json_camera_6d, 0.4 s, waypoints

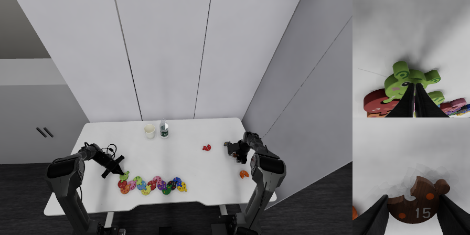R 384 247 938, 0 66 75, 13 -75 65, 49. L -312 320 870, 51 70 50, 66 -69 30, 0. Camera 880, 1 -69 -72
{"right": {"position": [0.384, 0.247, 0.938], "rotation": [-0.991, -0.100, 0.088, 0.133, -0.747, 0.652], "gripper": 0.049}, "left": {"position": [-0.312, 0.320, 0.870], "rotation": [-0.555, -0.175, 0.814, 0.657, -0.692, 0.299], "gripper": 0.000}}

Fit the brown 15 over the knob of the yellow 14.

{"right": {"position": [0.314, 0.249, 0.917], "rotation": [-0.901, -0.343, 0.265, 0.433, -0.690, 0.579], "gripper": 0.039}, "left": {"position": [-0.313, 0.324, 0.871], "rotation": [-0.557, -0.180, 0.811, 0.665, -0.682, 0.305], "gripper": 0.000}}
